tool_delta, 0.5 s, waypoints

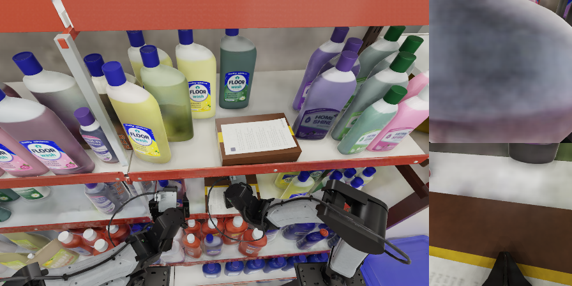R 75 758 391, -26 54 80, 96 3 29, 0. L -136 710 326, 0 36 93, 100 0 0, 82. Camera 821, 1 78 62, 100 -2 0

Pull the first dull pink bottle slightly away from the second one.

R479496483501496496500 L494496502503503498460
